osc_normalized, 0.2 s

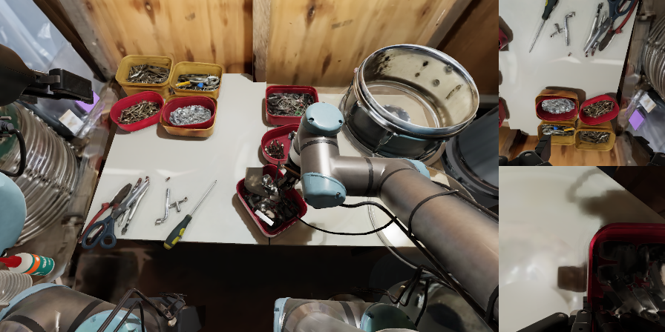R 366 -130 56, -3 5 -100, -54 84 6, 4. L 380 307 422, 48 -1 -88, 1 100 0, 87. Camera 74 10 762, 45 -3 -89, -2 -100 2

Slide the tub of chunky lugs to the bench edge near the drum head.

[-0.021, -0.070, -0.001, 0.000, -0.007, -0.040, 1.00, 0.000, 0.000, 0.000, 0.000, 0.000, 0.000, -0.99]
